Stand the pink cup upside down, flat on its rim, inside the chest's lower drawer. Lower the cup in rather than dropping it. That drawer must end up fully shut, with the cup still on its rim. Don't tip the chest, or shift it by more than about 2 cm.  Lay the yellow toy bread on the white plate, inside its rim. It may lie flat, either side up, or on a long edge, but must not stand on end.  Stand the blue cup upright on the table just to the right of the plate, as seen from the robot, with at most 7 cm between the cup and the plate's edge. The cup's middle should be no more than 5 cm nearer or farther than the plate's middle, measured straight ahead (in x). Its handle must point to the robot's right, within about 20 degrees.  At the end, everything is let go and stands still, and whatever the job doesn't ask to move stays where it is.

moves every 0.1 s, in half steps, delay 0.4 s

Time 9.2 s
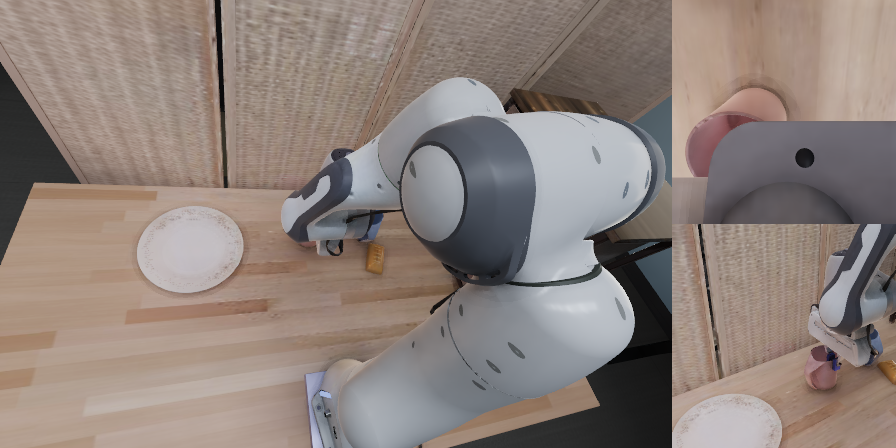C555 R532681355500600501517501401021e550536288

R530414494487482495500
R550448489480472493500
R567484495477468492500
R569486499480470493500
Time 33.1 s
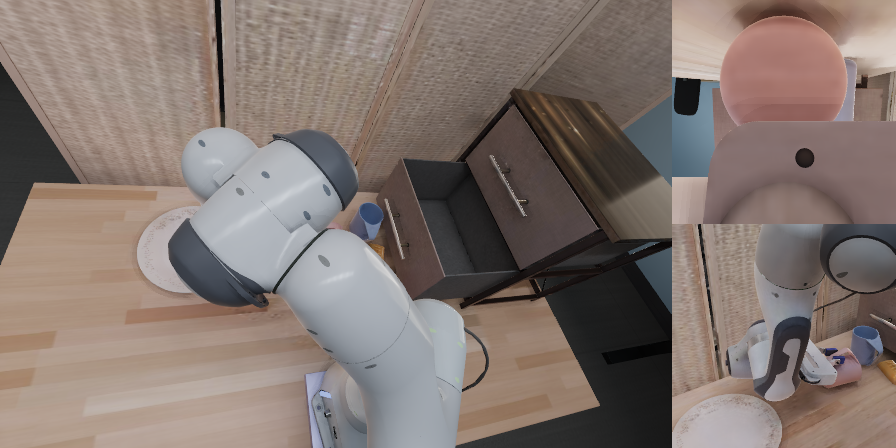C555 R541677360598517494506501600029e500572294

R500500500500500500480
R500500500500500500480
R500500500500500500480
hold
hold
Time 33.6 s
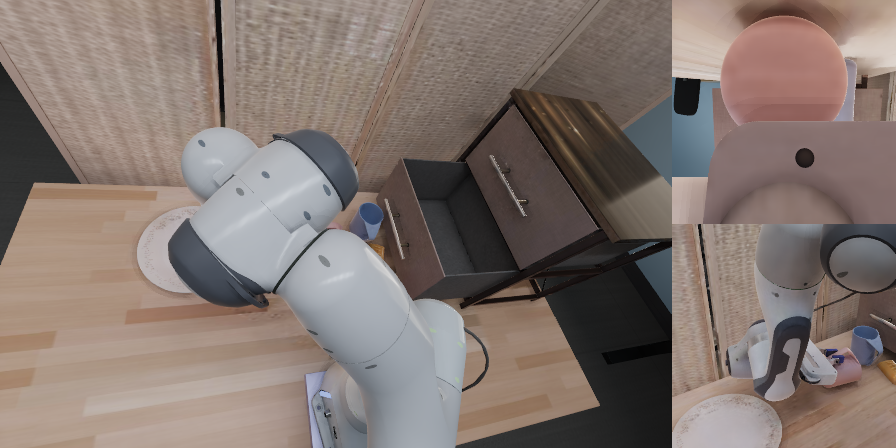C555 R541677360598517494506501600021e500572294

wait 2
R502464499501508508490
R504430498503516516490
R510412498504524524490
R515424495502528525490
R523442492503528523490
R522442495506530524490
R525438493508530525490
R530438494508530523490
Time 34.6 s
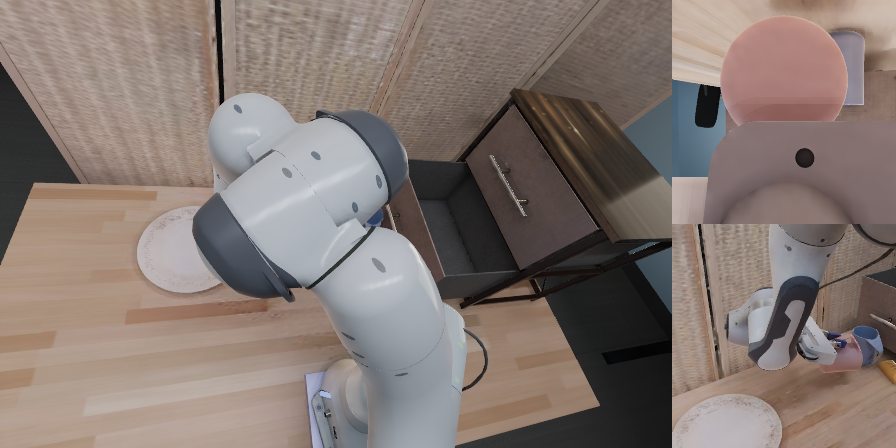C555 R542664360594530482519500598021e509559293

R533444495509530520490
R530446494511530519490
R533446497513530520490
R535446496513530520490
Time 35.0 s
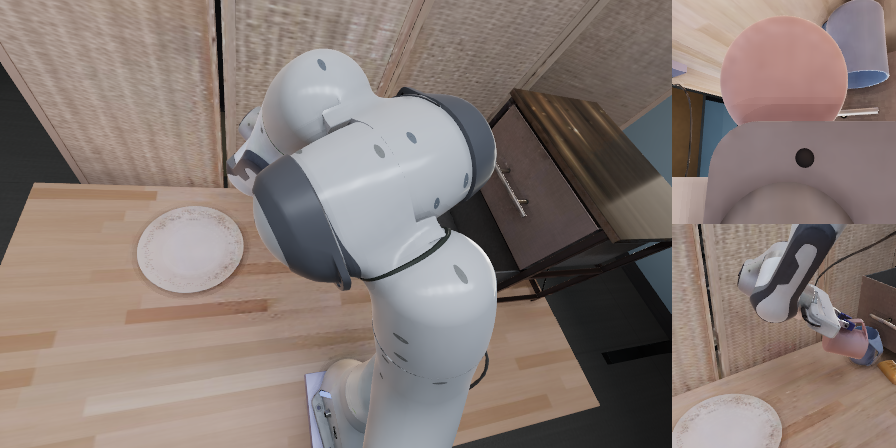C555 R547651359581547465539500592021e523548291

R540448496514532518490
R540450496513532516490
R539452499515532515490
R539450499517532514490
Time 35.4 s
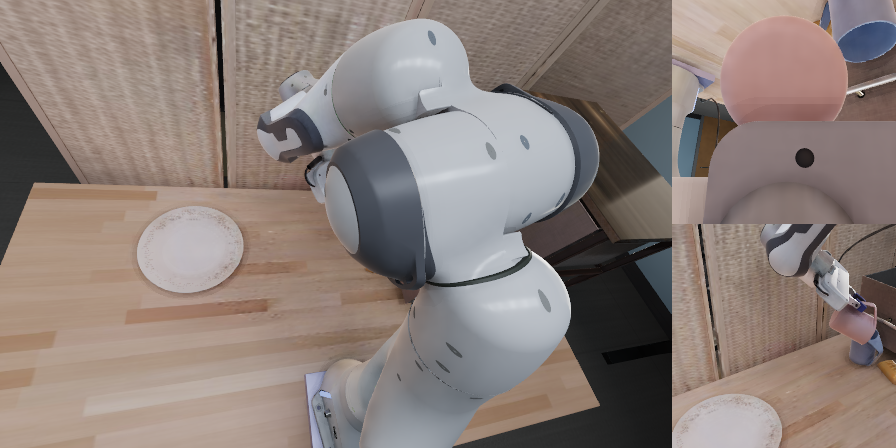C555 R554640358564561453559500581021e537540288

R541452500516532513490
R543454499516532513490
R545458503518532512490
R545458503519532509490
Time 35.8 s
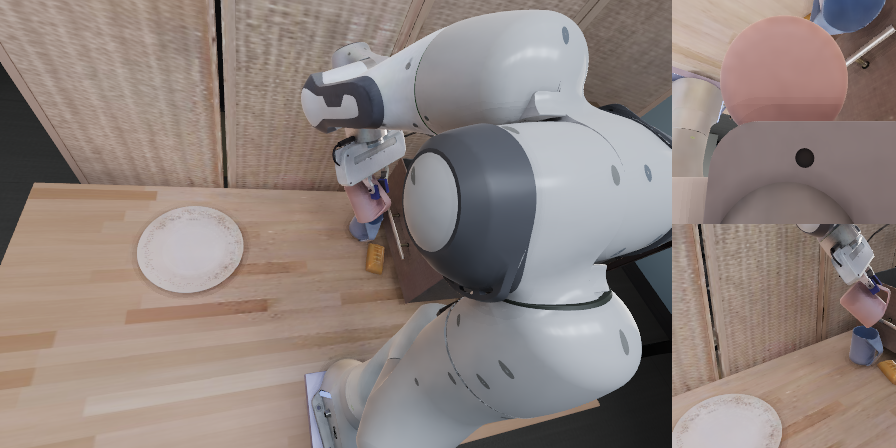C555 R563630358544573448576501565021e551534282

R545462504519532509490
R544466507518532507490
R546472511520532507490
R546474511519532505490
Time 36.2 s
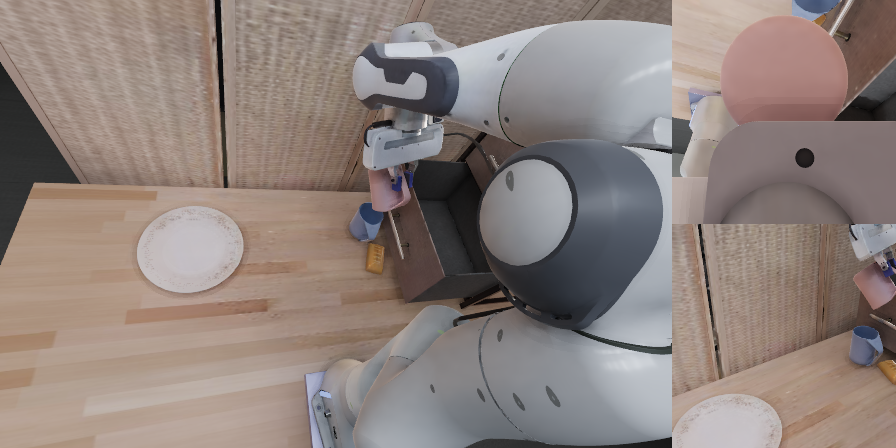C555 R571621358527582450588501548021e563532276

R547482512519534503490
R546486515519534503490
R543496519520534500490
R541502519520534500490
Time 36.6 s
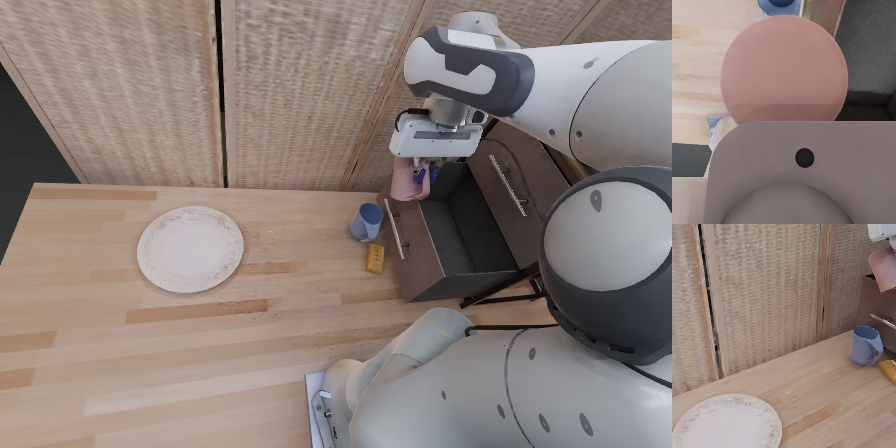C555 R582614359509591459597501523021e573531269

R540516517517534499490
R537524519514536498490
R532530519514536496490
R531536521515536495490
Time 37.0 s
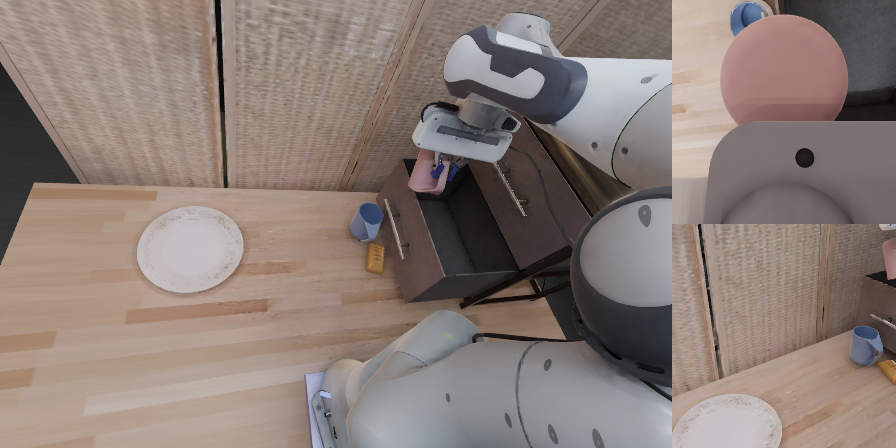C555 R592612362499596471600501498021e578532264

R525542518515536494490
R524546516513536494490
R519548514513536494490
R520550515512536493490
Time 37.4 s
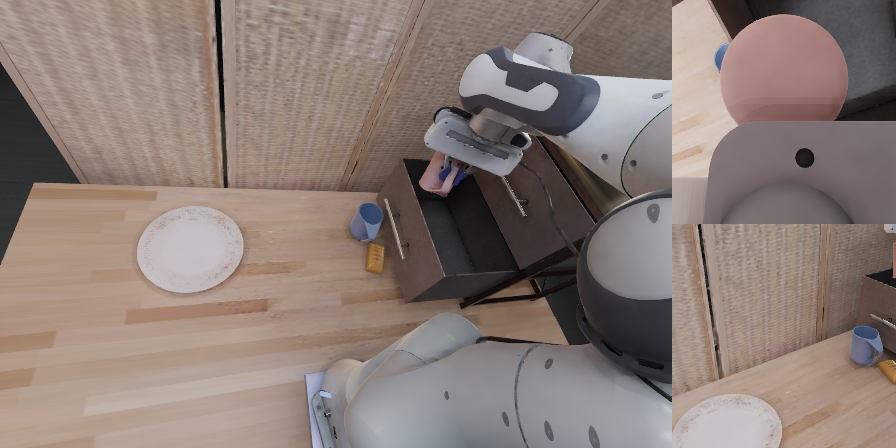C555 R600617366494598483596501473021e579532263

R516552513511536491490
R516554513511536491490
R516556511511536491490
R515558509509536492490
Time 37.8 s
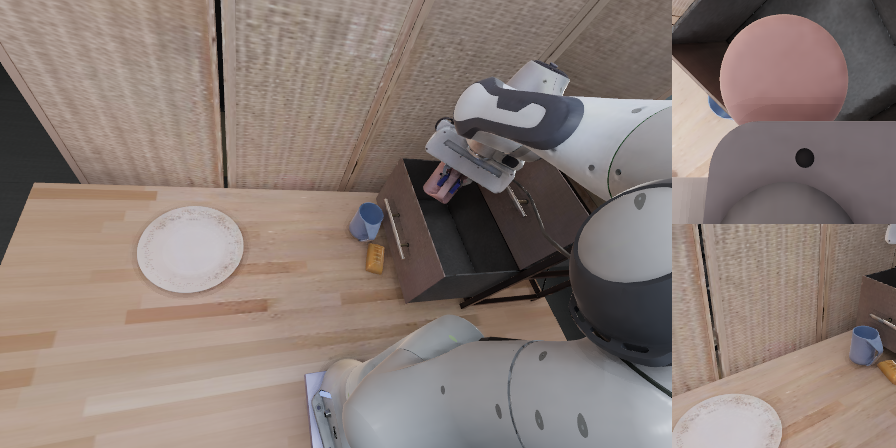C555 R604627369495600494586501448021e578532264

R516562511509536490490
R514564512508536488490
R517566510508534488490
R517566510506534489490
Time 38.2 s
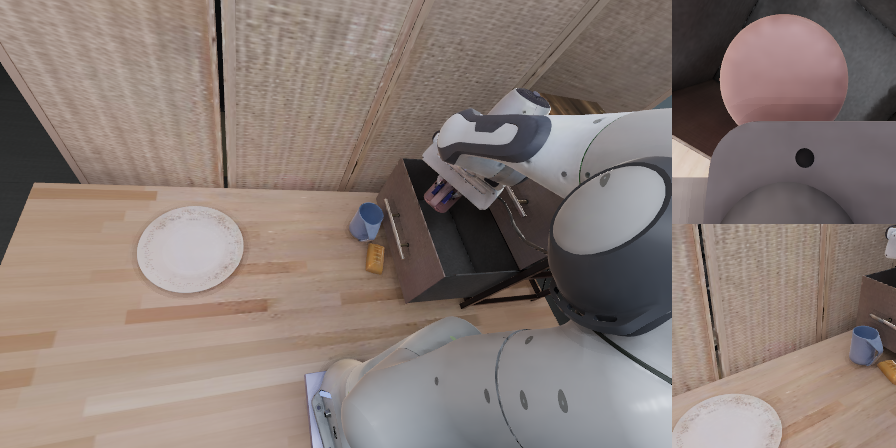C555 R607638370500600502569501427021e575532269

R522564510504530489490
R520566511505524491490
R513538510503514497490
R515532504501508497490
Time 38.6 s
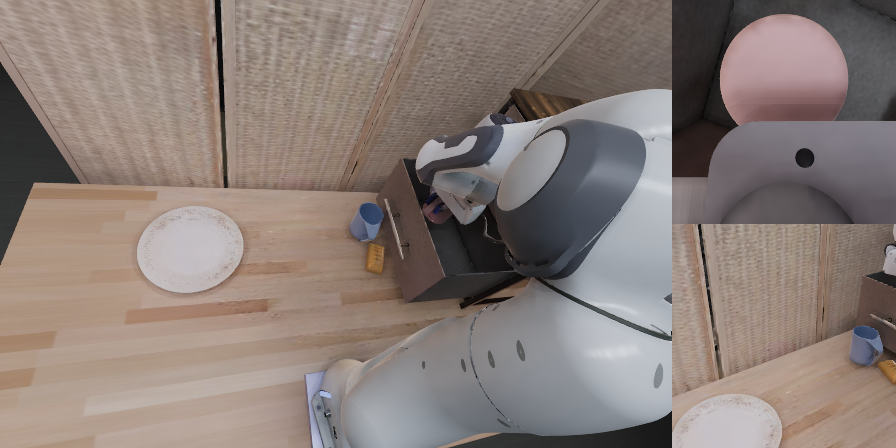C555 R610652372509599506548501412021e568533279

R514530507502506499490
R518542505501506497490
R508530508
R501516508
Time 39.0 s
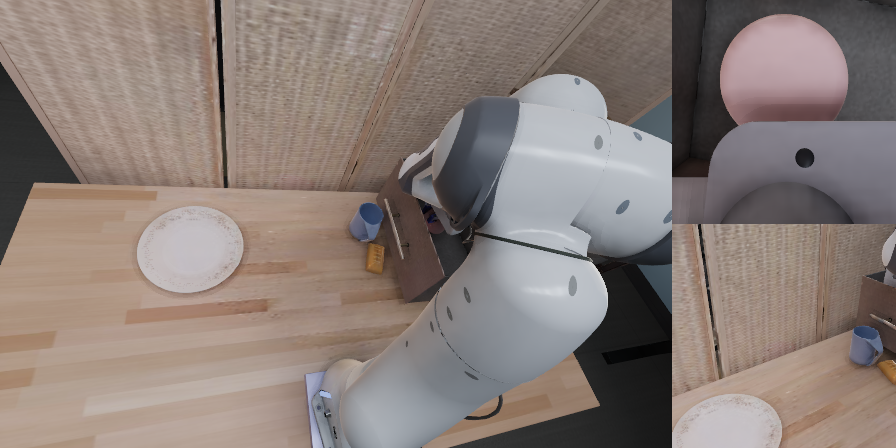C555 R614663373515599506534501406021e560538293

R502516504
R504524500
R502522504
R501516506
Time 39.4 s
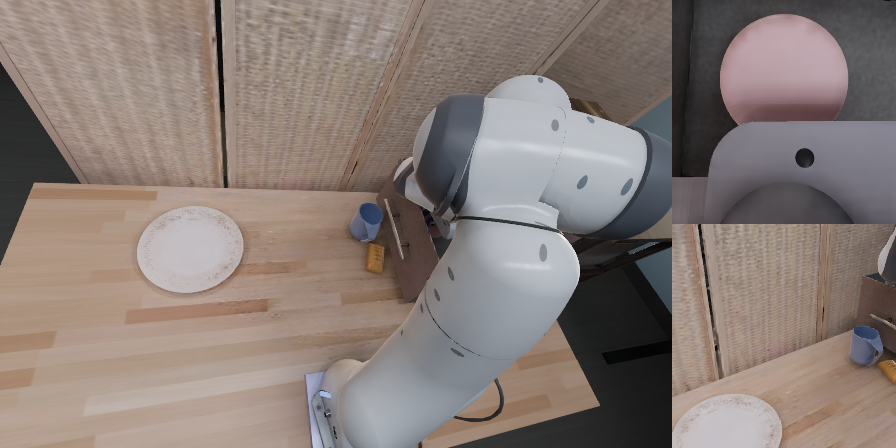C555 R616669374517598506532500405021e558541299

R504512505
R505514502
R503516503
R502510504
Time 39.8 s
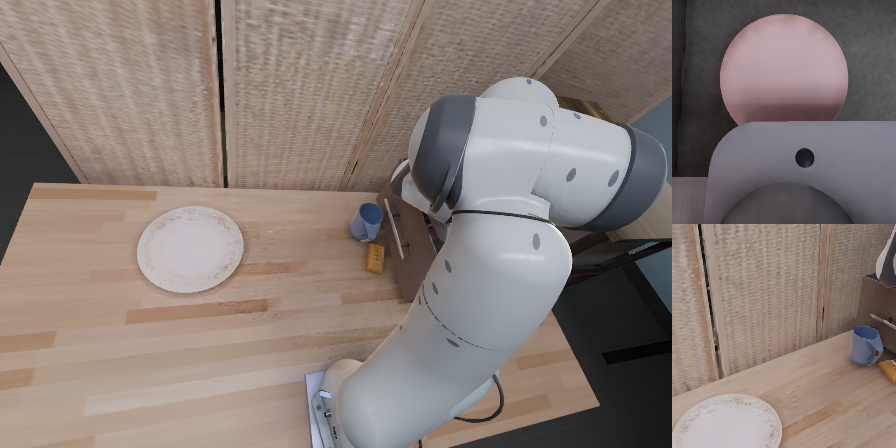C555 R616673373516599506532500405021e558542302

R502506504
R501506502
R501506502
R501506502
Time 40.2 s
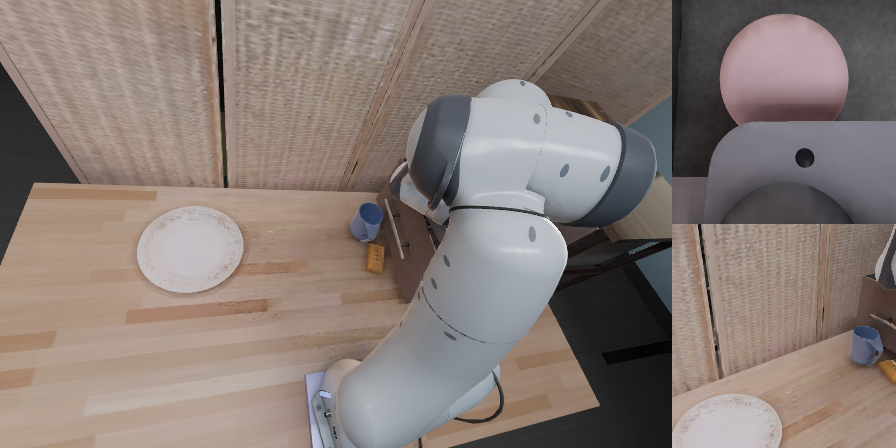C555 R616675373516598506532501405021e559544303

R501506502
R501504502
R501504502
R501504502500500500518
R499502503500500500518
R499496503500502500514
R499488503
R490446498501502497500
R482404493
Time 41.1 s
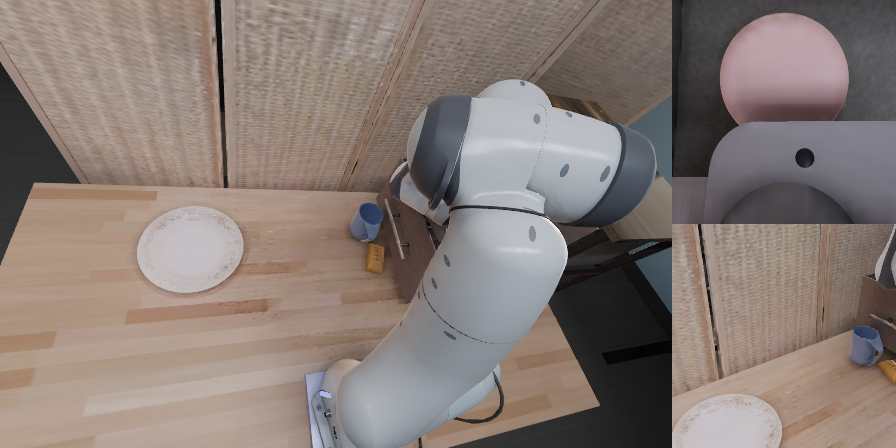C555 R616675373516598506532501405030e559543303

R467382490502502495500
R470394487501504493500
R481440491499504492500
R472448490499504494500
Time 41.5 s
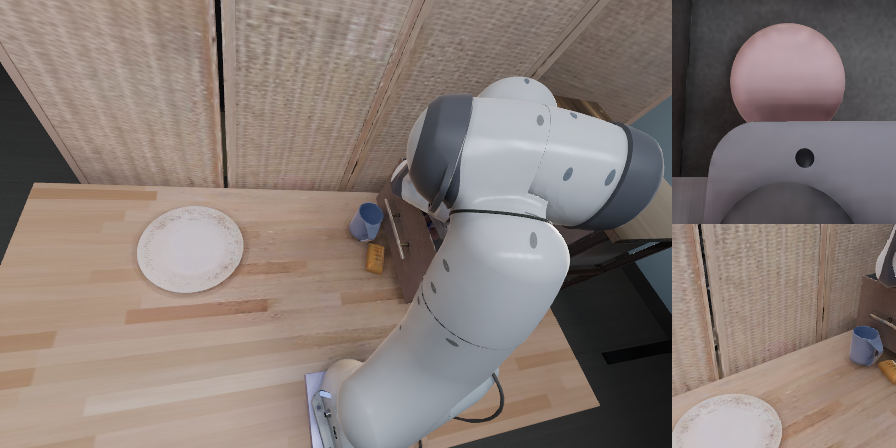C555 R615669374518598507531501405037e559541299

R482462495499504494500
R463434494503504492500
R461432486502506490500
R444428485503506488500
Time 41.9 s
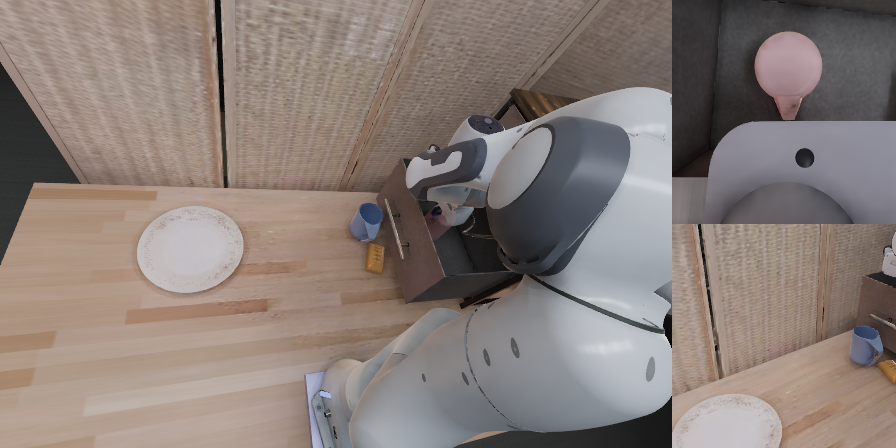C555 R610651373521597508529501404037e569533277

R442456473501504491500
R443472470501504491500
R447494462503506492500
R446508460502506490500
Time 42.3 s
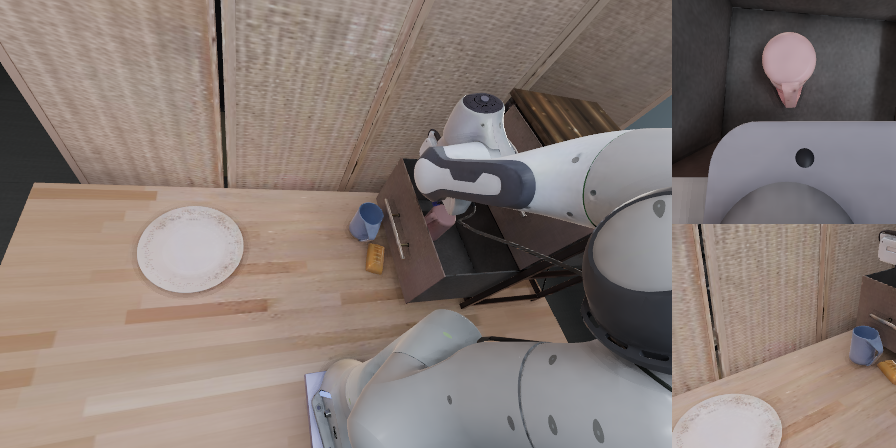C555 R602638372527596509526501403037e582533262

R453532462502504490500
R460542467503504492500
R468554477503504492500
R474562481501504493500
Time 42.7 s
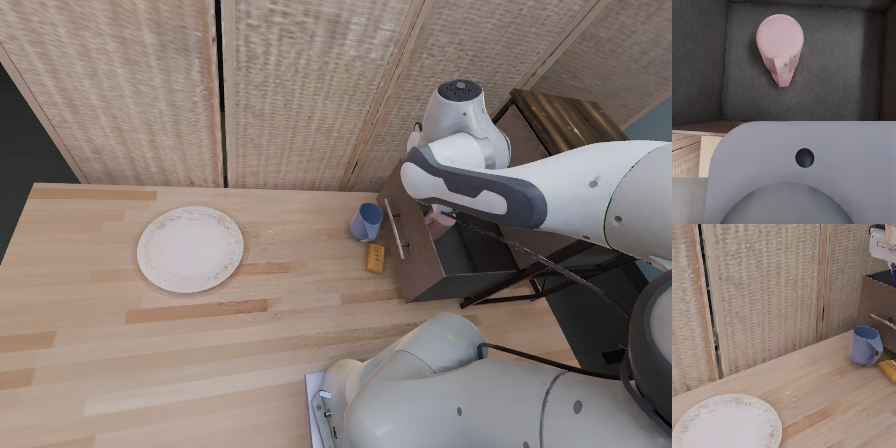C555 R590634366533594508523501403037e584533254

R478566490501504493500
R482566493504502494500e444490552
R489568494503502492500e441494560
R493572494503504492500
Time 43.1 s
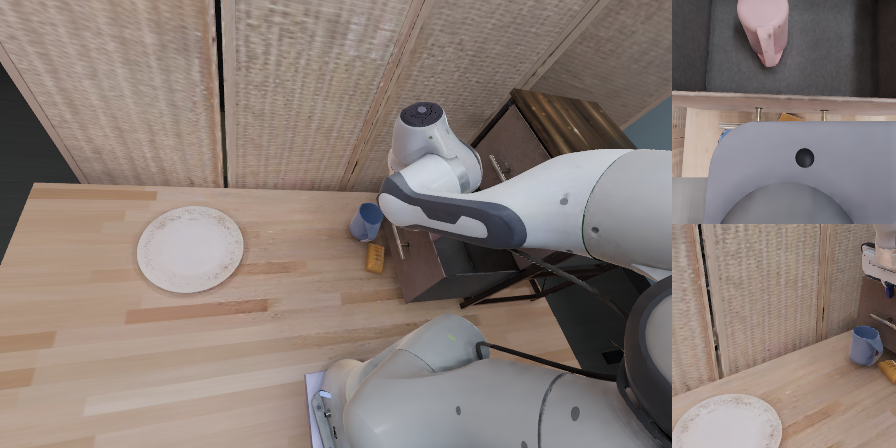C555 R582643359538592508520500402037e581532255

R503566501498502496500
R503538503503502497500
R511532504498502501500
R505516502
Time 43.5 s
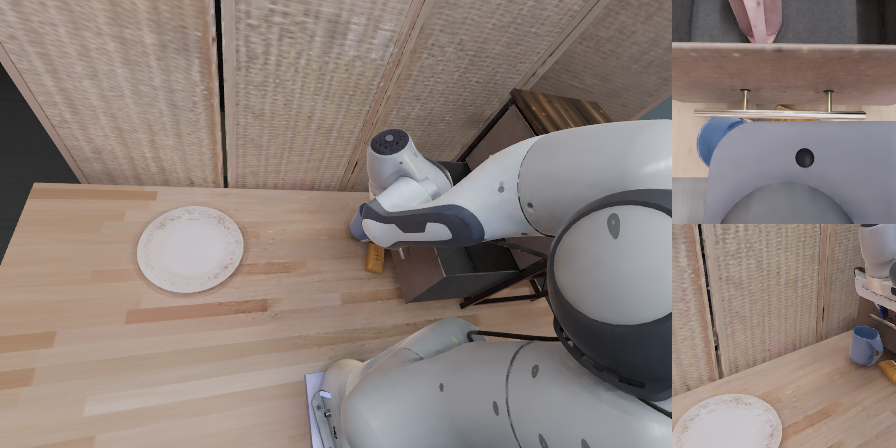C555 R578658357542590508518500402037e571531266

R502516499
R497498503
R500494500
hold
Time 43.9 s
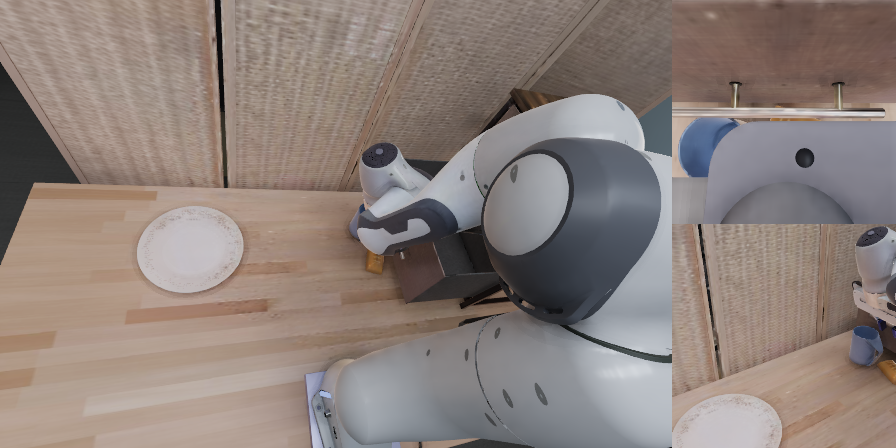C555 R579666357543590506517498401037e564532275

hold
hold
hold
hold
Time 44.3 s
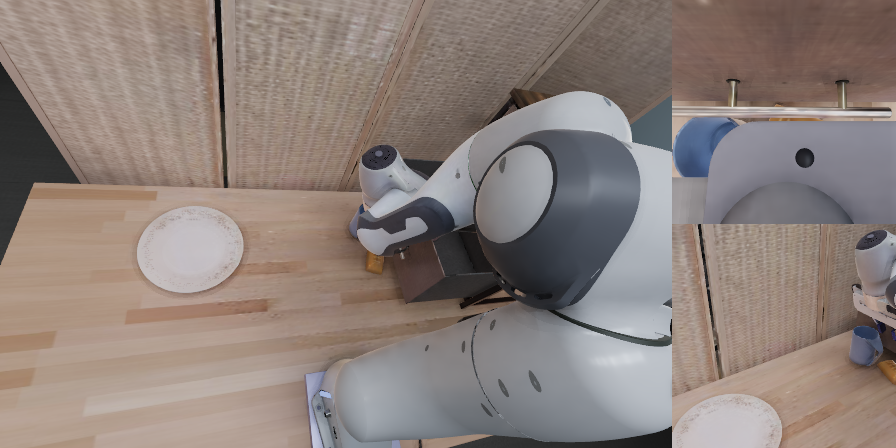C555 R579668357543590506517498402037e563532277

hold
hold
R517508504501498506500
R531516506501494513500
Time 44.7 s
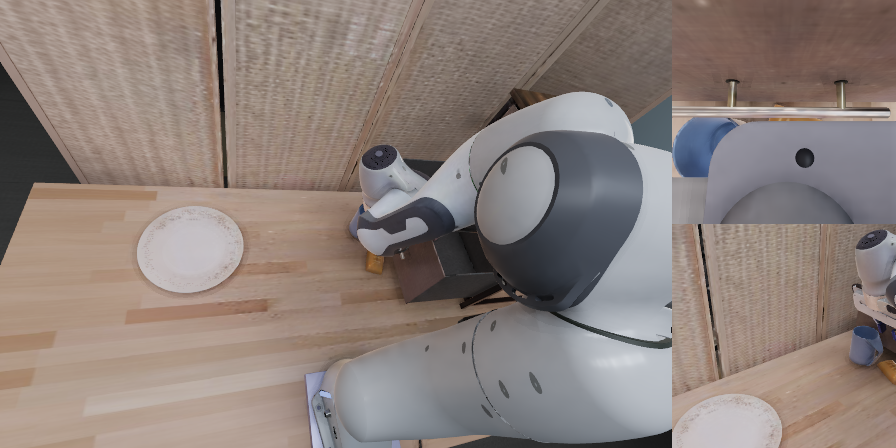C555 R579667357543590506517498401037e563532277

R547516508502496510500
R547510508
R556500513
R571500517
R582500519
R577500517501500497500
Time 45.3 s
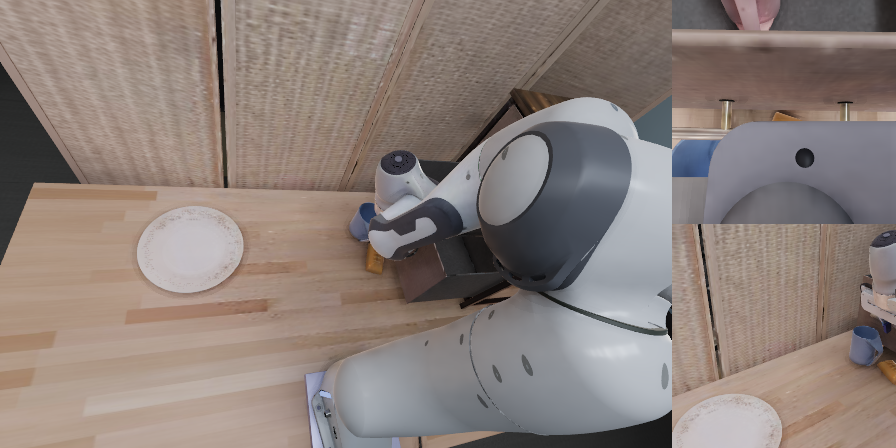C555 R585669358537593507519500402037e565533279

R574500516
R575500518
R577500517501500497500
R577500517
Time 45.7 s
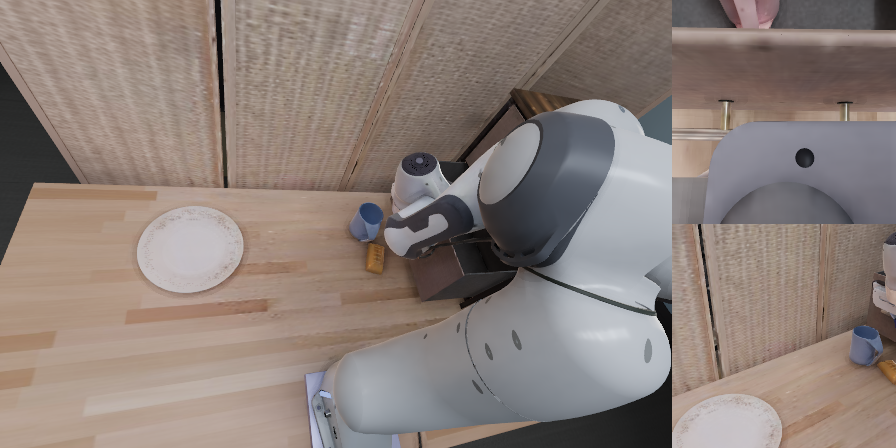C555 R597670360537592507518500402037e567534282

R574500516
R577500517499500498500
R572500515
R560500513
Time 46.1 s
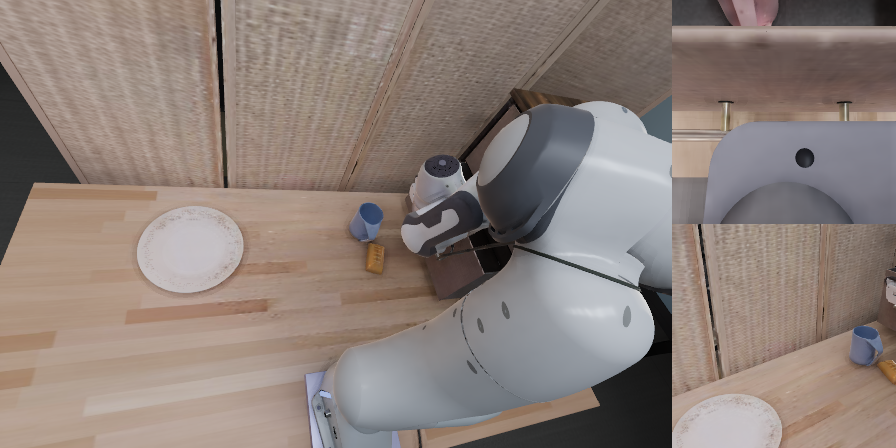C555 R611669362539592507517500402037e569535286

R549500512
R529500507
R525500507
R523500508
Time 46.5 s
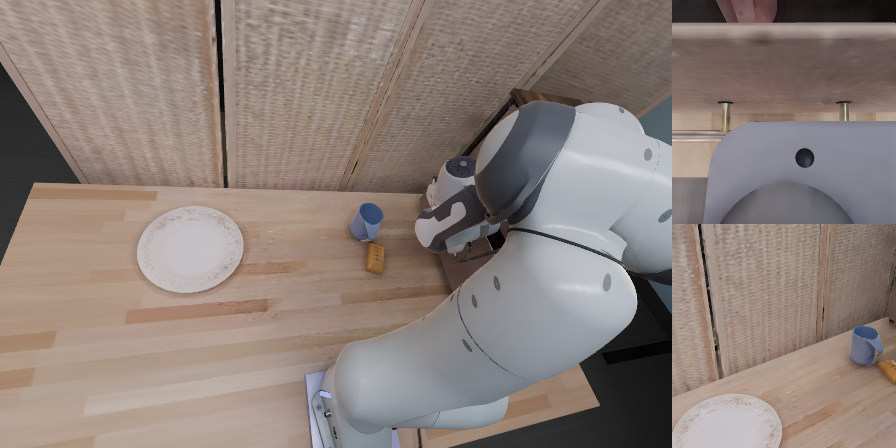C555 R627670365540592506517500401037e572538292

R529500507501500497500
R525500509
R520500507
R520500507
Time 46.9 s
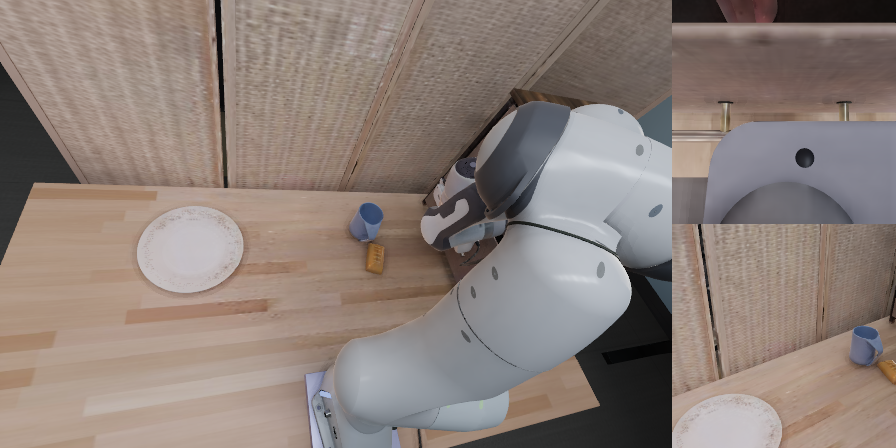C555 R632670366540592507517500401037e574539294

R522500506
R520500507
R518498505
R517498504
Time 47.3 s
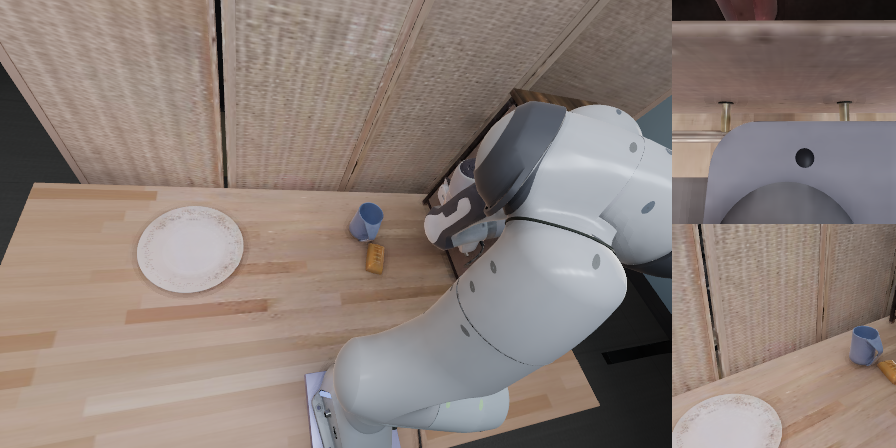C555 R636670367541591507517500401037e575540295

R517496504
R515496504
R515496504
R515496504
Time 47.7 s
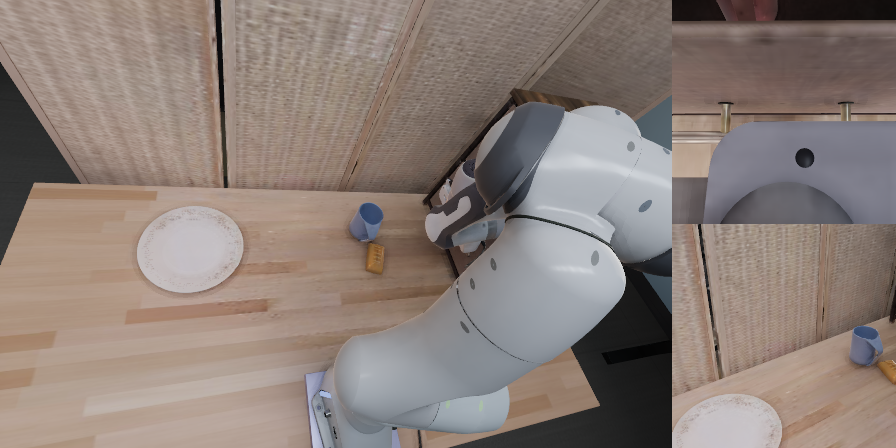C555 R637670367540591507517500401037e575540296

R515496504
R515496504
R517496504
R488496498
R461496495
R433496496500492504500
R428496499498482510500
R440494508497480512500
R440494513497480512500
R434494520497480512500
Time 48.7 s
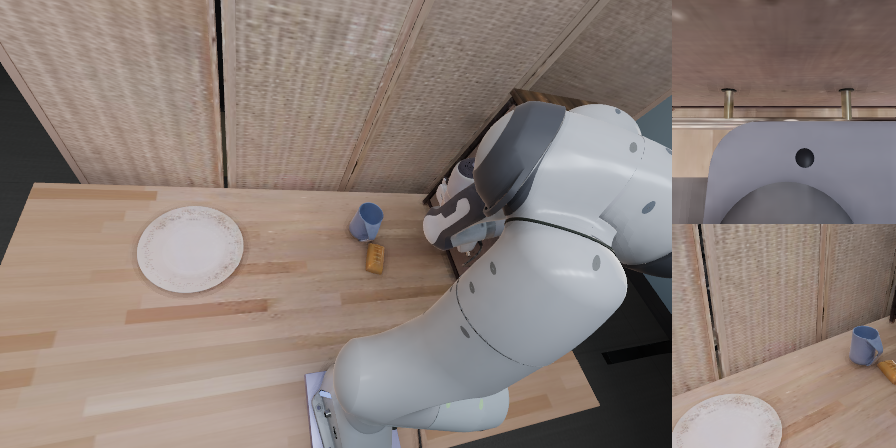C555 R632670367540591507518500402037e574539294

R436492519496480511500
R441492519494480511500
R439494520494480511500
R437496521495478513500
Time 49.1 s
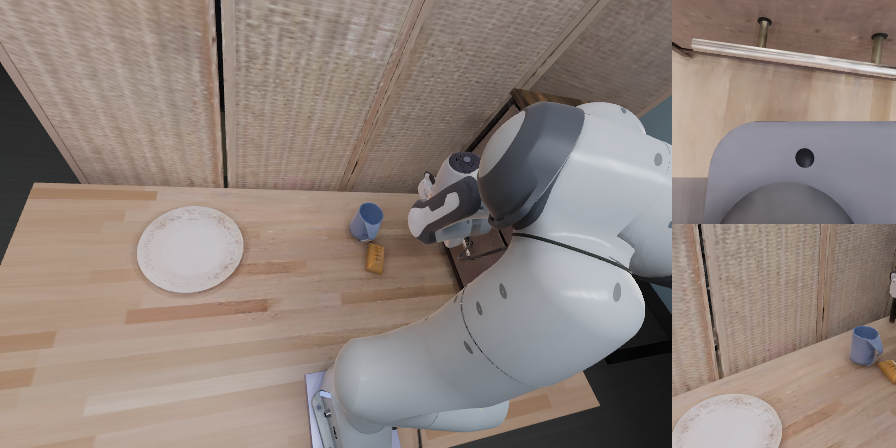C555 R618668369531594511532500405037e572537290

R437496521494478511500
R439496520492480512500
R437496521491480510500
R436498519493480509500
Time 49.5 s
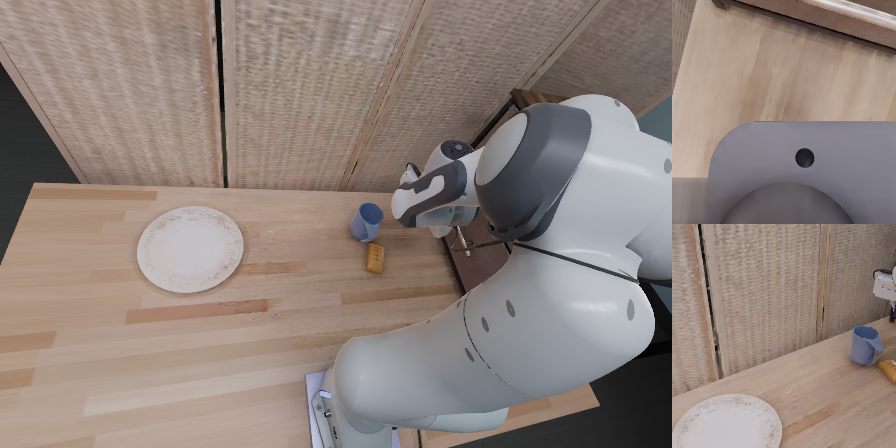C555 R604667373522597511546500411037e569536288

R438500518493480509500
R465502511496488506500
R470502511494490507500
R469504509494486507500
